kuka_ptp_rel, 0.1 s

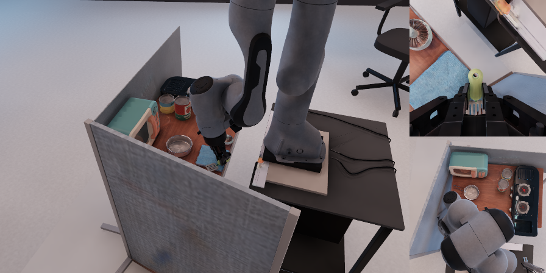R joints -9 1 46 -172 -3 160 126, 198 151 37, -17 -13 -98, -74 68 4, 17. Camera 30 898 836, 22 -71 -67, -96 -30 1

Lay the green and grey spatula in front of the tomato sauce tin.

PTP_REL {A1 0.82, A2 -3.41, A3 1.83, A4 -0.33, A5 8.33, A6 -2.18, A7 -5.66}
GRIP(0.4)
